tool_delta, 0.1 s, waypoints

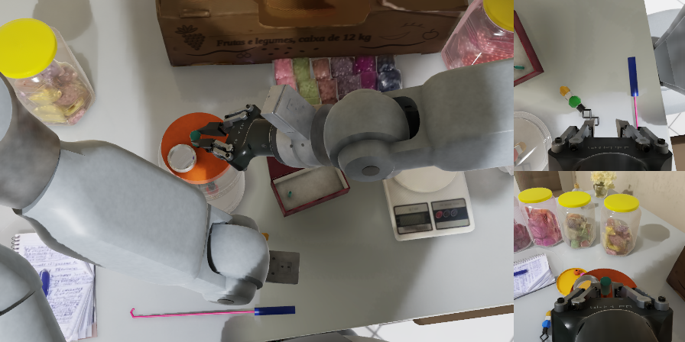R -89 724 303, -72 63 27, 35 0 94, 16. L -28 890 117, 3 100 7, -7 7 -100, 31. Camera 980, 0 95 33, 100 0 0

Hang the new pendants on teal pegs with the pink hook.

R496498501489499509485 L535531516495504494501
